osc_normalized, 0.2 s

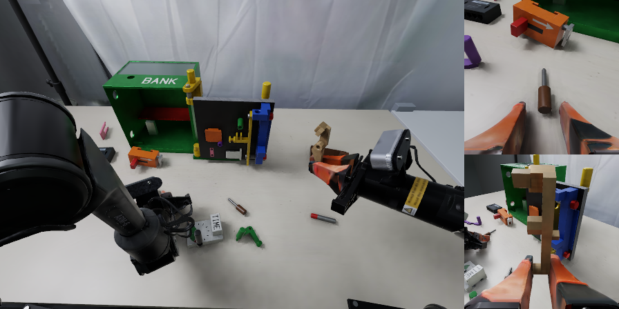R 256 -176 192, 67 70 -24, 72 -69 -3, 15. L 302 189 12, 80 34 -50, 40 -92 1, 32. Camera -14 -12 481, 72 0 -70, 0 -100 0

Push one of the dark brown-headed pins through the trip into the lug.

[0.000, 0.000, 0.000, 0.000, 0.000, 0.000, 1.00, 0.000, 0.000, 0.000, 0.000, 0.000, 0.000, 0.47]
